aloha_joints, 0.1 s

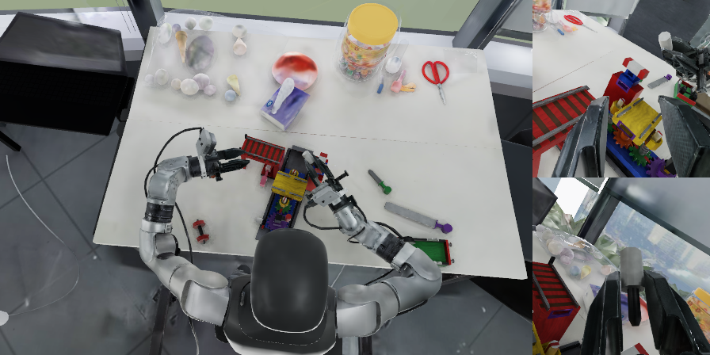R joints -47 -65 58 -20 28 -11 -27, 344 -52 208, 78 60 20, 41 -72 56, 16. L joints -41 54 1 9 -57 46 -58, 341 115 200, 37 -92 -13, -84 -39 38, 34. Camera -41 37 993, 39 2 -92, 9 -100 2
[-0.722, 0.938, 0.009, 0.153, -0.998, 0.806, -1.009, 0.40, -0.829, -1.128, 1.010, -0.357, 0.492, -0.188, -0.465, 0.18]

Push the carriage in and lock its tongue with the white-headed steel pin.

[-0.847, 0.808, -0.069, 0.291, -1.023, 0.826, -1.059, 0.39, -0.829, -1.128, 1.010, -0.357, 0.492, -0.188, -0.465, 0.00]
